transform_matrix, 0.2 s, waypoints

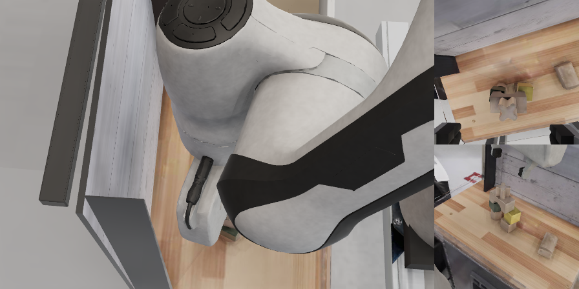R 287 27 167, -10 7 -99, -26 -96 -4, 76. Camera 285 271 833, 3 -38 -92, -100 -8 0
matrix: 0.961 -0.260 -0.098 0.287 -0.254 -0.965 0.071 0.027 -0.113 -0.043 -0.993 0.167; gripper: 0.076

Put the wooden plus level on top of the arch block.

done
